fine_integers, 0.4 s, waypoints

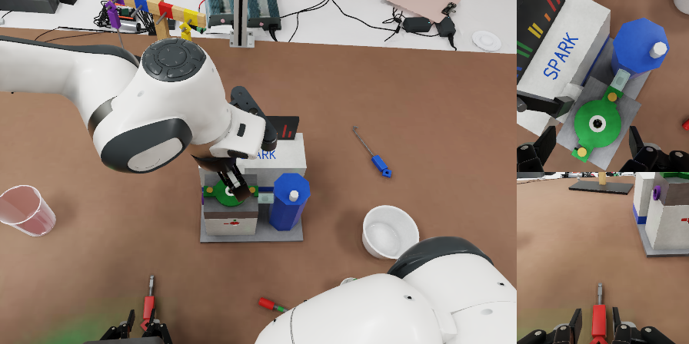R 118 180 71, 79 6 -61, 6 -100 -1, 38. L 356 20 214, 12 -19 -97, -86 -52 -1, 80. Camera 12 5 848, 49 -5 -87, 1 -100 7
11756,17986,7141,-27878,-798,-13623,3780,35626,1966,21422,26294,-14864,3080,8015

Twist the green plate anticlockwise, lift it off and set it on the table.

14343,18569,1557,-27963,-700,-13185,3733,35690,2137,16690,26271,-14808,3065,8055
